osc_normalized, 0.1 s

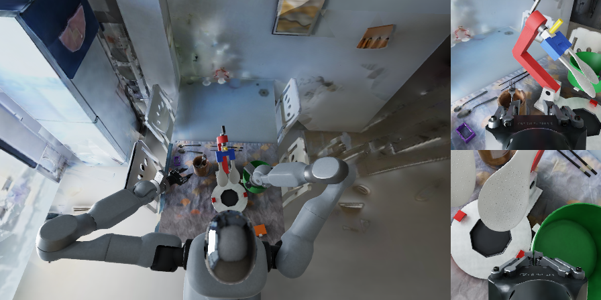R 428 -121 137, 23 14 -96, 70 -71 6, 3. L 434 211 272, 63 -52 -58, -64 -77 1, 41. Camera -87 26 1425, 50 -1 -87, 3 -100 2

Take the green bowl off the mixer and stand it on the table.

[0.055, -0.023, 0.002, -0.002, 0.003, -0.031, 1.00, 0.000, 0.000, 0.000, 0.000, 0.000, 0.000, 0.17]
